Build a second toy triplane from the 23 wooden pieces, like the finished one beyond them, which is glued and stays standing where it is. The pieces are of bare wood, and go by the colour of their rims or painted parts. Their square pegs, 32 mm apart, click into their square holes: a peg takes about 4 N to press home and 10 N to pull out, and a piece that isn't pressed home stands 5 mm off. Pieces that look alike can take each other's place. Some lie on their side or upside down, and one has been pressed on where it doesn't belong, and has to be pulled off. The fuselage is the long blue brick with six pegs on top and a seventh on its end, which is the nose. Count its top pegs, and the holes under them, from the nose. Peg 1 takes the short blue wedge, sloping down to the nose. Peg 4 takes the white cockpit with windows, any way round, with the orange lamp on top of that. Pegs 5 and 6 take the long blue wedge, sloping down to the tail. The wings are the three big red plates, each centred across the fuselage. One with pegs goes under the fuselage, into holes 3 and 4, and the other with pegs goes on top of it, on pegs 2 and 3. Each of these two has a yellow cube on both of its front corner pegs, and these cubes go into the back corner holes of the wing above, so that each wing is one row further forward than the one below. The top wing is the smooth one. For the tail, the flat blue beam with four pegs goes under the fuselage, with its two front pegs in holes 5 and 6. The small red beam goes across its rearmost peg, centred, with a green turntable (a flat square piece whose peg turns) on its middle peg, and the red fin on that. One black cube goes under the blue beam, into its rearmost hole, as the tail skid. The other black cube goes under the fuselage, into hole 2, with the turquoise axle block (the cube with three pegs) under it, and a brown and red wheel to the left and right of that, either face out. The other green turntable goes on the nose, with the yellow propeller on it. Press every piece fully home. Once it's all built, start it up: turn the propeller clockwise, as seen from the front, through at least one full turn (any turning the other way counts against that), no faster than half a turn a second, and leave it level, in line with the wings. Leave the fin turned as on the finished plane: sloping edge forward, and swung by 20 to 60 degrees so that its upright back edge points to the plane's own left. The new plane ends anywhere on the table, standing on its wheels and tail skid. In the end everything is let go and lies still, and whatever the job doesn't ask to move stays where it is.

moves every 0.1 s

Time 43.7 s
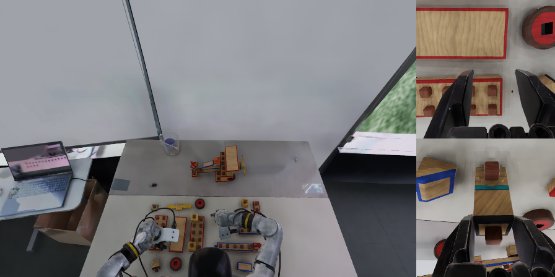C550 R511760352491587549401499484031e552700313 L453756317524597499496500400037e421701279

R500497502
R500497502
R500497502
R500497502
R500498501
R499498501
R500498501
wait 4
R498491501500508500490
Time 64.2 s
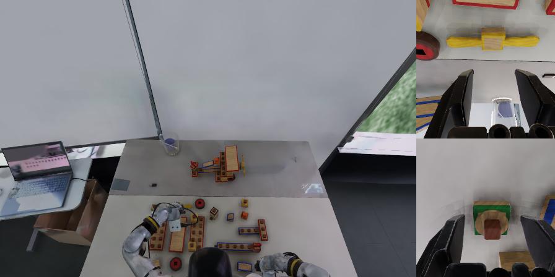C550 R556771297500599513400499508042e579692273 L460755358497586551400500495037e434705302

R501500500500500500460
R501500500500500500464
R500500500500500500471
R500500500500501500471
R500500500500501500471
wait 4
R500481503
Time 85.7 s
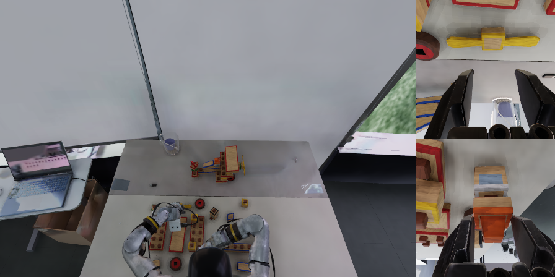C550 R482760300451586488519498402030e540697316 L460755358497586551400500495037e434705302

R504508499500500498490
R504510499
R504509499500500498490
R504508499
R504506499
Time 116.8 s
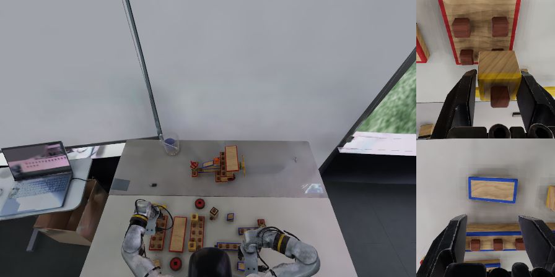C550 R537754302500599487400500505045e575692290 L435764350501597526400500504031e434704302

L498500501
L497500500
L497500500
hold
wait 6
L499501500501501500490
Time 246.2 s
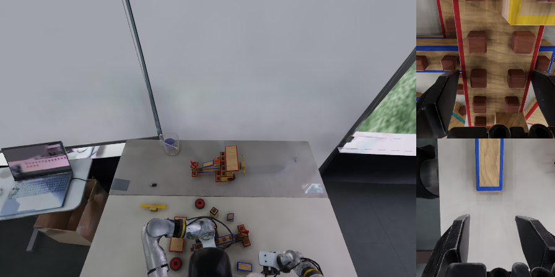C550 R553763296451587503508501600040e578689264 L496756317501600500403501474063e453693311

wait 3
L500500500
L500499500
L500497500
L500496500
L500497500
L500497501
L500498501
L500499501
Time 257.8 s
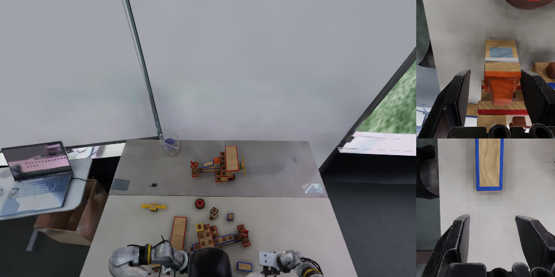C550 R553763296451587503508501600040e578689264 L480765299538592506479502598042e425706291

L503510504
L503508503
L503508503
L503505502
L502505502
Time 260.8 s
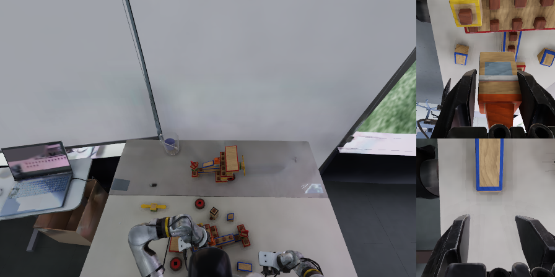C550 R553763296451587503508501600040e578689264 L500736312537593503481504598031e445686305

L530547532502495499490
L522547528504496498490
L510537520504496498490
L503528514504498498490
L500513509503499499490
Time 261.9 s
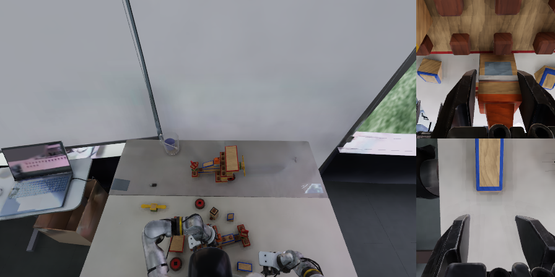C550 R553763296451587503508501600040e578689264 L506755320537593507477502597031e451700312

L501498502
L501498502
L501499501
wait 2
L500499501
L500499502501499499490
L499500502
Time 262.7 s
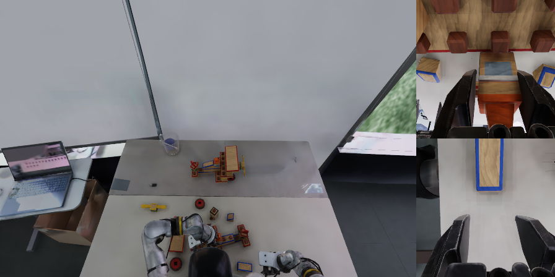C550 R553763296451587503508501600040e578689264 L506754321537592508477501597031e451699312

hold
hold
hold
L501502499
L501502500
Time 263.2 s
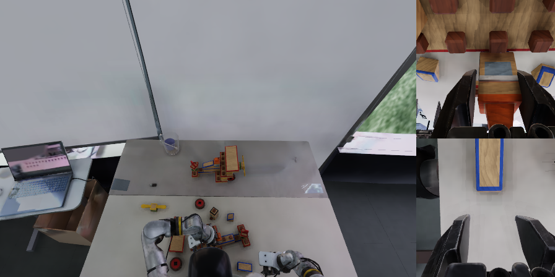C550 R553763296451587503508501600040e578689264 L506754321538592509476501597031e450700312

L500502500
L500503499
L500503499
L499502499
L499502498499501501490
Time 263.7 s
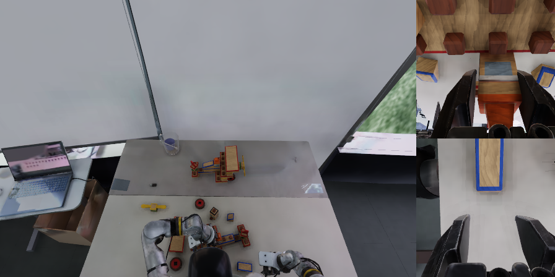C550 R553763296451587503508501600040e578689264 L506755321538592509476501597031e450700312

L499503498
L498503499
L498502499
L498502499
L498502499
L498502499
L498502499
L498502499
L498502499
L499502499
L499502499
L499502499
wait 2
L499501499
L500500499
L500499499
L500498500
L499499499
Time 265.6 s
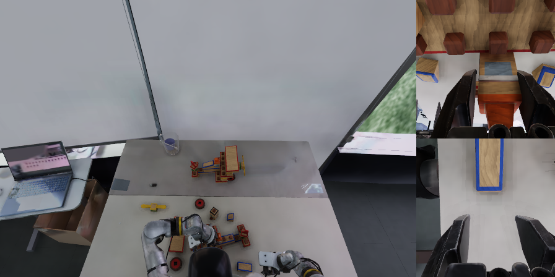C550 R553763296451587503508501600040e578689264 L506755321538592508477501597031e451700312

hold
hold
hold
L500500499
hold
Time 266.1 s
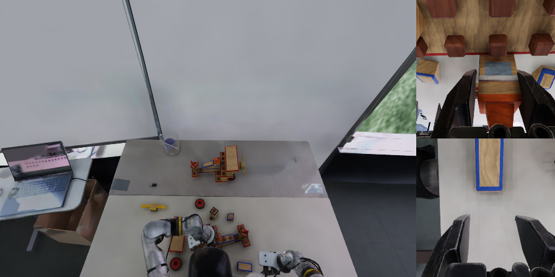C550 R553763296451587503508501600040e578689264 L506755321537592508477501597031e450700312

L500501499
L500502499
L500502499
L499502499499500501490
L499502499
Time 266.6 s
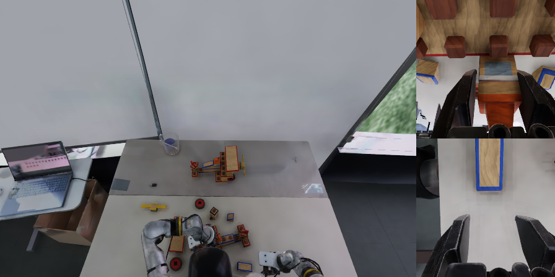C550 R553763296451587503508501600040e578689264 L506756321537592508477501597031e450700312

L499502499
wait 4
L499505498499500501490
L497508497
L496510497498500502490
L495511497
L495509496498501503490
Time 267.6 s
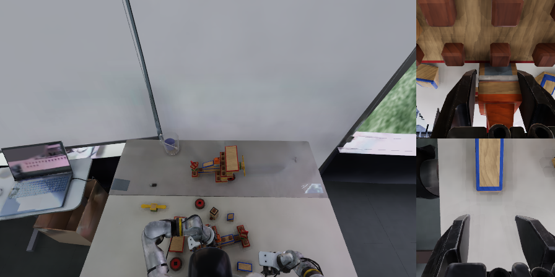C550 R553763296451587503508501600040e578689264 L505758320537593507476502597031e450702312

L496507497
L496507497
L496506496
L496506497
L499502498500501500490
L502497500501501499490
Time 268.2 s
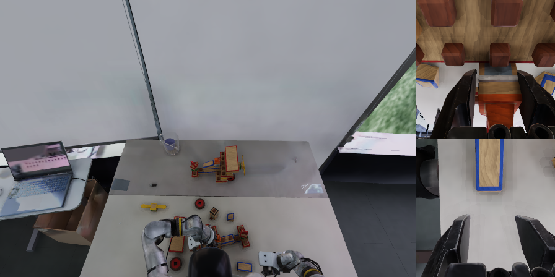C550 R553763296451587503508501600040e578689264 L505758320537593507476502597031e450702312

L502498501
L501498501
L501498501
L501498500
L501498501
L501498501
L501498501
L502499501
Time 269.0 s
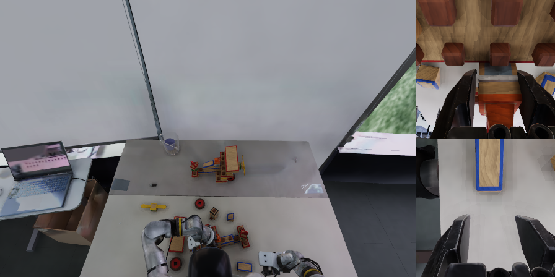C550 R553763296451587503508501600040e578689264 L505758320537593507477502597031e450702312

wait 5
L500500500
L499502499499500500490
L500502499499500500515
L500501500499500500515
L500501499499500500513
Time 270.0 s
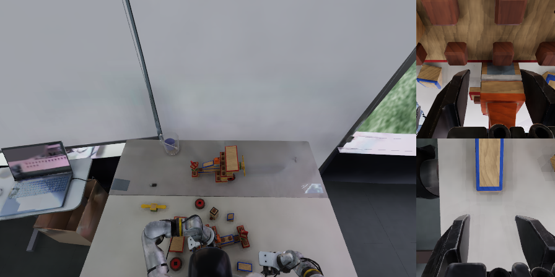C550 R553763296451587503508501600040e578689264 L505758320537593506478502598044e450702312

L499501501
L499501501
L499501501
hold
R486501501500501500510 L496486500
R472503502500501500510 L493471500
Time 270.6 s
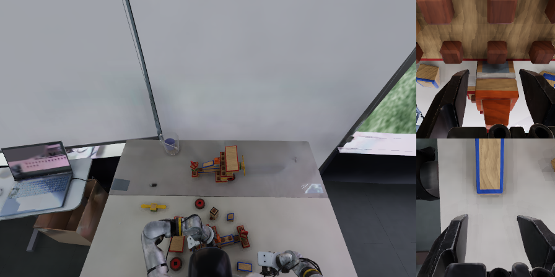C550 R552763296451587503508501600043e578689264 L505757321537593507477502597045e450701312

R463504503500500501506 L495450497499499500500
R461505504 L498439494
R475502503 L490438496496492501500
R488500502 L481442500495484502500
R498499502 L472462502493475503500
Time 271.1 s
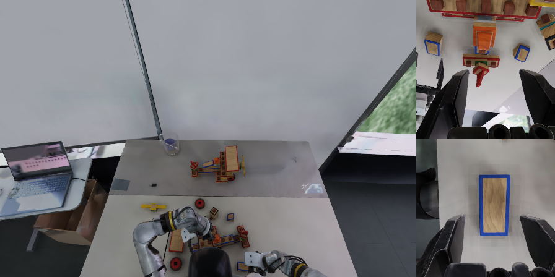C550 R540765296450587503508501600049e579690268 L500730322534593513465500594045e448682305

R499499502 L466481504491470504500
R498499502 L462496506490467504500
R498499501 L463501507491467504500
R499499501 L463505508492466504500
L463508508492466504500
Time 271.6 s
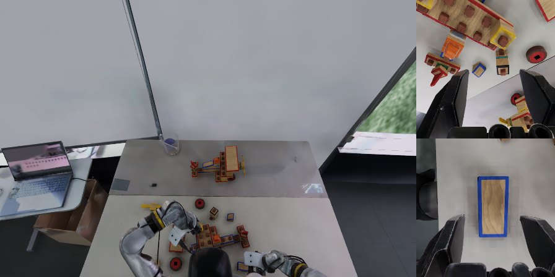C550 R539764296450587503508501600049e579691268 L483727325521596518426504567045e442676297

L463517508492466504500
L463524509493466504500
L465539509494467504500
L467551508494469504500
L470560507495472504500
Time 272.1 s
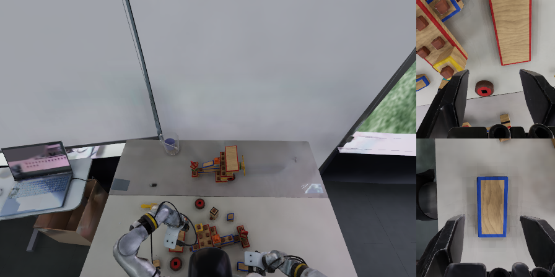C550 R539764296450587503508501600049e579691268 L468742328507599514403504524045e437679296

L471560509497474504500
L481537508499483503500
L490515506501492502500
L497501504
hold
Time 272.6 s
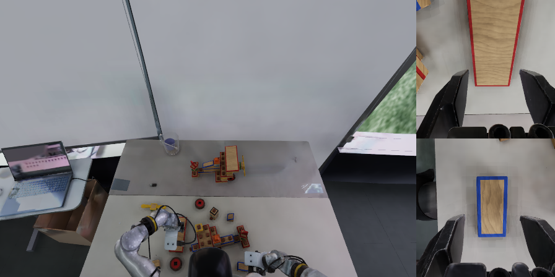C550 R539764296450587504508501600049e579691268 L462754330501599513400501505045e436685298

hold
hold
hold
hold
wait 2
R496506501
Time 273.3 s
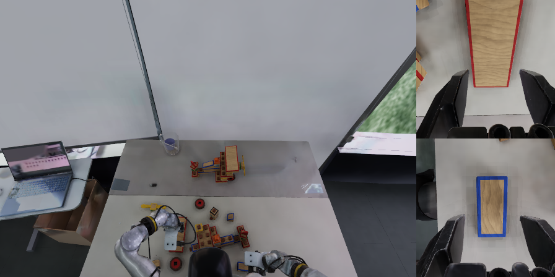C550 R539764297450587504508500600049e579691269 L461754330501599513400500505045e435685298

R494510501
R493513500
R496512498
R497511498500501499500
R498509498
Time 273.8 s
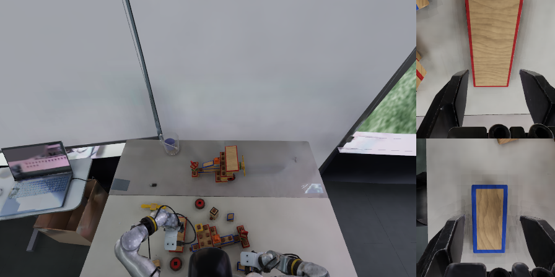C550 R536768298450586505508499600049e579693275 L461754330501599513400500505045e436685298

R498509497
R497509497
R498509497
R500506497
R501503497
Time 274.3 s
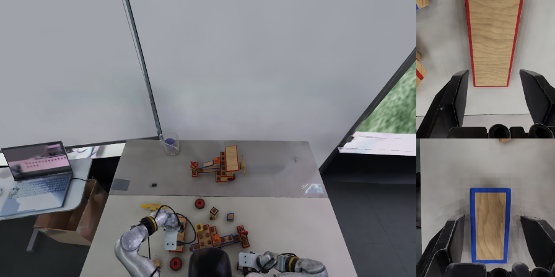C550 R535771298450586505508498600049e579694278 L461754330501599513400500505045e436685298

R501502497498501499460
R501502497498500500460
R500501497499500500465
R500501497499500500470
R500501497499500500470
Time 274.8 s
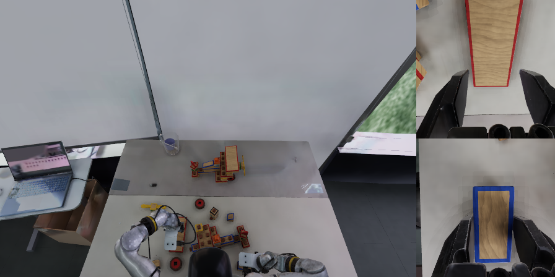C550 R535771298450587505509499600031e579694278 L461754330501599513400500505045e436685298

R500501497499499500470
R500501498
R500501498
R500501498
R500501498
R500501498
R500501498
R500501498
R500501498
R500501498
R500501498
R500501498
R500501498
R500501498
R497487503
R495474509500498500490
R487459524502495501490
R480453533502490501490
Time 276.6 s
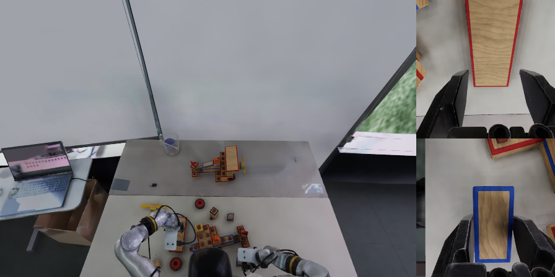C550 R533762302450587502503499600031e578692277 L461754330501599513400500505045e436685298

R475457541501487501490
R473462546500486501490
R473478551501487501490
R474488555503489501490
R478501541504493502490
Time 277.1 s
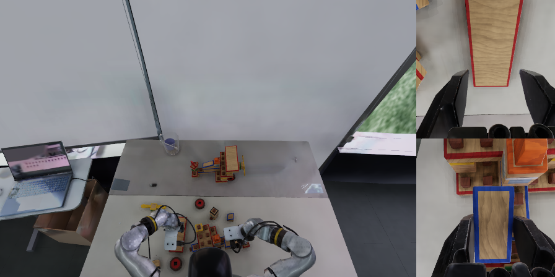C550 R520754317452587488479503598031e572691294 L461754330501599513400500505045e436685298

R486507528505498502490
R493503516504501502490
R495497513505501501490
R498497510504501501490
R499497509504502500490
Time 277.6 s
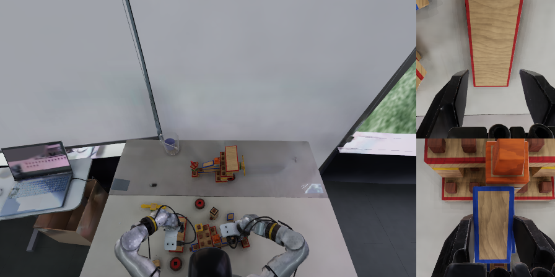C550 R517756320451586486477502597031e569693299 L461754330501599513400500505045e436685298

R499496509504502500490
R499497509504502500490
R499496509504501500490
R499496508503501500490
R499496508503501500490
R499496508503501500490
R499496508503501500490
R499497508503501500490
R500497508503501500490
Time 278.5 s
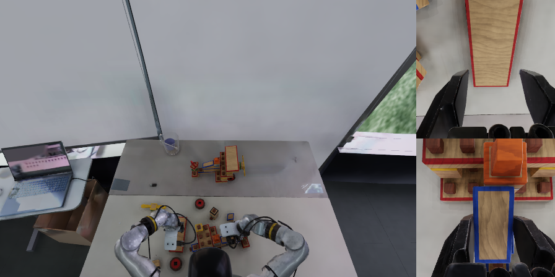C550 R517756321451586487477502597031e569693299 L461754330501599513400500505045e436685298

R499493513505502500490
R498490516506502500490
R498492514506502500490
R497494511505501501490
R497494509505500502490
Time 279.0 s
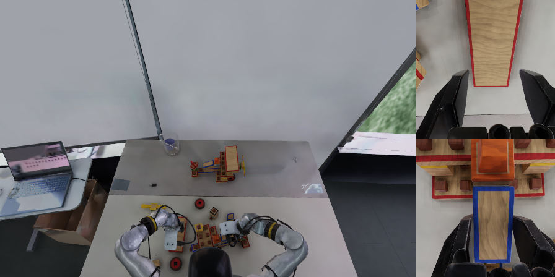C550 R517756323452587490480500598031e569693300 L461754330501599513400500505045e436685298

R497493508504499502490
R497493507504500502490
R498493506503500501490
R497494506503500501490
R498494505503500501490
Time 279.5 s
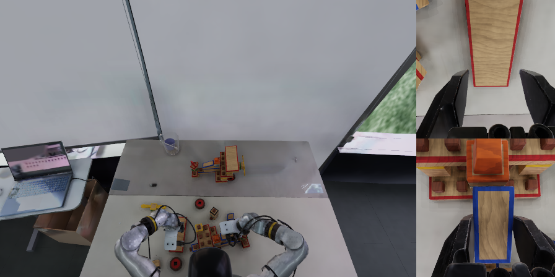C550 R517756324451587492480498598031e569693300 L461754330501599513400500505045e436685298

R498495504
R499497503
R499499501
hold
hold
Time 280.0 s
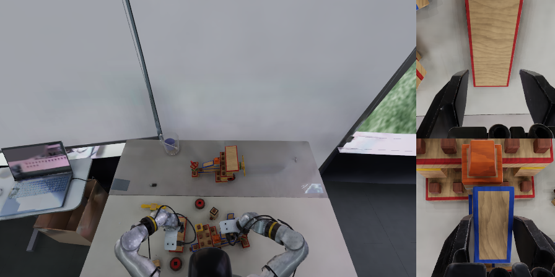C550 R517755325450587493480496598031e569693300 L461754330501599513400500505045e436685298

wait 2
R499500497499499500490
R499500494498498500490
R499500493497497500490
R500502494497498500490
R500503497
R500503498
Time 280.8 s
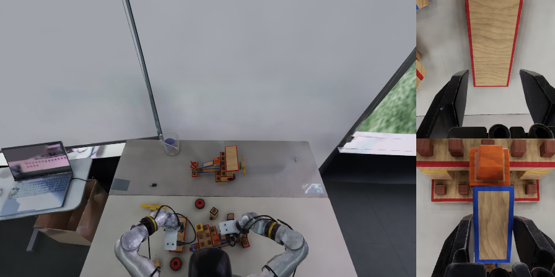C550 R516755323451586491478498597031e569693300 L461754330501599513400500505045e436685298

R500503498
R500503497
R500503497
R501503497
R501502497
R501502498
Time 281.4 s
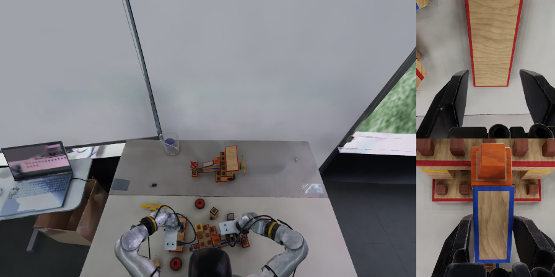C550 R516755323450586490477498597031e569693300 L461754330501599513400500505045e436685298

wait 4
R501501499
hold
hold
hold
R501501500
R501503500
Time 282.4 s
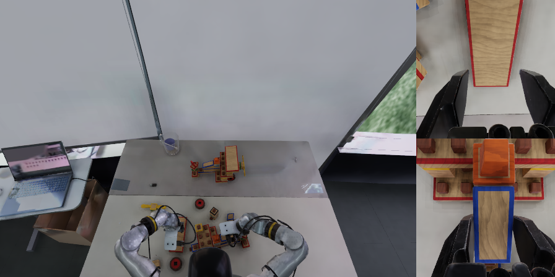C550 R517756323451586489477499597031e569693300 L461754330501599513400500505045e436685298

R500503500
R500503501
R499502500500501499490
hold
R501502499
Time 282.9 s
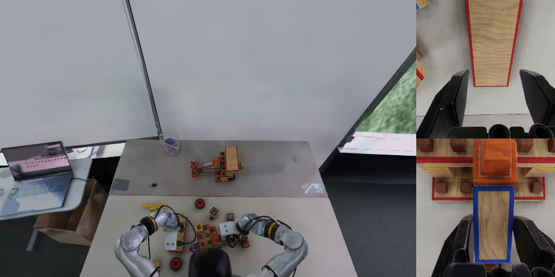C550 R517757323451586490478499597031e569694300 L461754330501599513400500505045e436685298

R502502500
R502501500
R502501500
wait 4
R502505498498501499490
R504510497
R505513496497501498490
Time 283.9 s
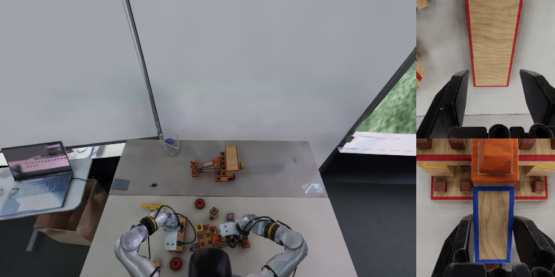C550 R517758322451586490479499598031e569694300 L461754330501599513400500505045e436685298

R505513495497501498490
R505513495497501497490
R504510495498501497490
R504508496498500497490
R504508495498500497490
R504508496498501497490
R501502499500500499490
R498496502502499500490
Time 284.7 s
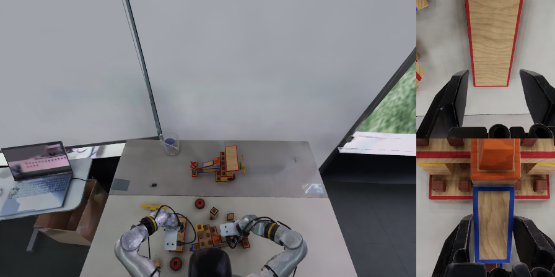C550 R517759322450586490479499598031e569695300 L461754330501599513400500505045e436685298

R498496502
R499497502
R499497502
R499497502
R498497502
R498498502
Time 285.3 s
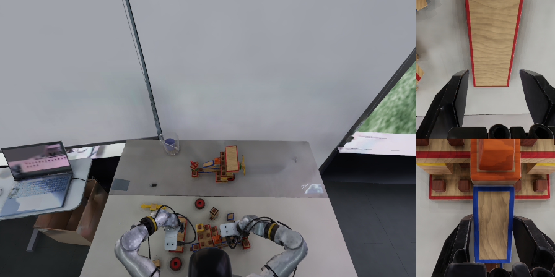C550 R517759322451587490479500598031e569695300 L461754330501599513400500505045e436685298

R498498502
R498498502
R498498502
R499498502
R499499501
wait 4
R500500500
R501501500
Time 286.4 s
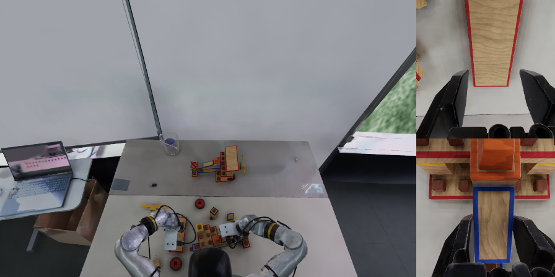C550 R517759322452587490478499598031e569694300 L461754330501599513400500505045e436685298

R500501500500501500516
R501501500500501500516
R501502499499501500513
R502503498
R502503498
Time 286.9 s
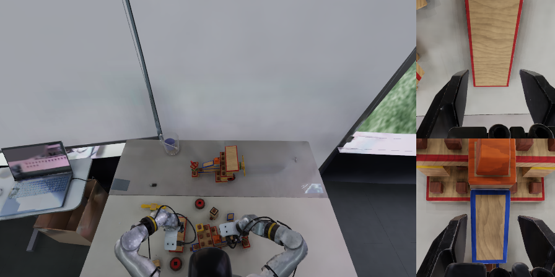C550 R517758323450586492478497598045e569694300 L461754330501599513400500505045e435685298

R502503497
R502503498
R507493498498501499505 L475508502
R511483500499501499505 L450515503
R513472505500502499500 L430521503
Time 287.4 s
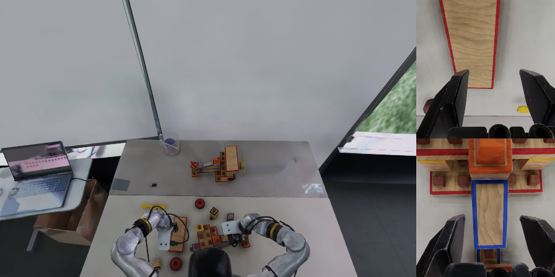C550 R520755324452587492480498598049e569693299 L452757331503599514400502503045e432687295

R511467508500503499500 L427522503
R510478528499510493500 L452514502
R512493546499517488500 L476505501
R514512556499520485500 L495500500
R517521557501521486500 L498501499
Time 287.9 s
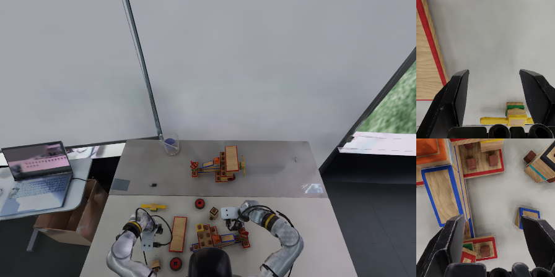C550 R523752338464593497496501600049e564691304 L437762331501599514400501505045e429690293

R516534550501519488500
R516543543501516489500
R512529528502510493500
R512509517504506496500
R509497509504502498500
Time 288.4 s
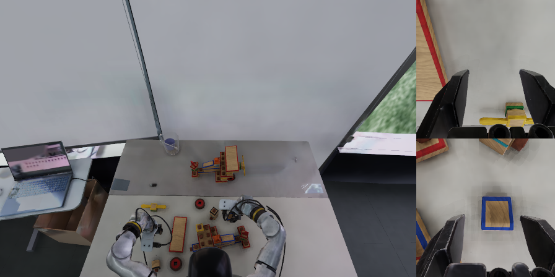C550 R526765350474596502513502599049e555699312 L436762331501599514400501505045e429690292

R505498505
R503499504
R503498504
R502499503
R501499502
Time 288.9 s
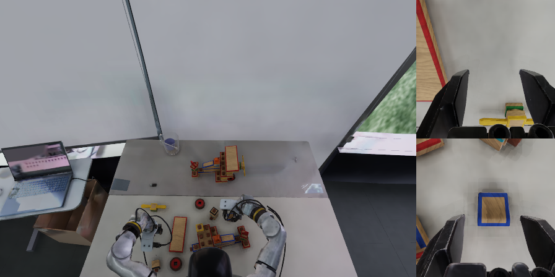C550 R527765350475597503513500599049e555699312 L436762331501599514400501505045e429690292

R500498502
hold
hold
hold
hold
R499506500
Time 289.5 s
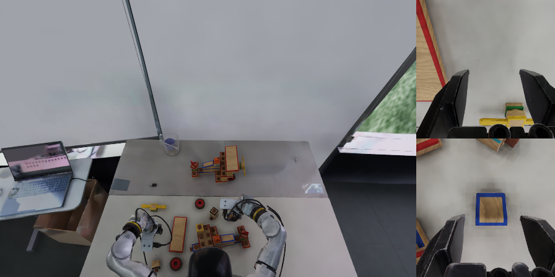C550 R527764351475597504513499599049e555699312 L436762331501599514400501505045e429690292

R497511500499501500500
R497513500
R498512500
R498510500
R498509500
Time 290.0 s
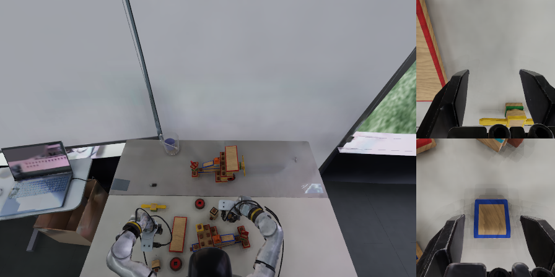C550 R525769351475597504513500599049e553702313 L436762331501599514400501505045e429690292

R498509500
R498509500
R499507500
R499504500
R500502499
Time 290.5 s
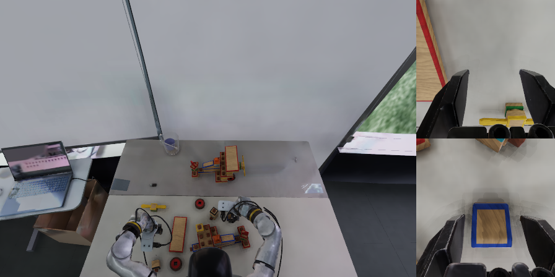C550 R525771351475597504514500599049e552703313 L436762331501599514400501505045e429690292

R500502498500501500460
R500502498500501500460
R500502498499501500465
R500502498499501500470
R500502499499501500470
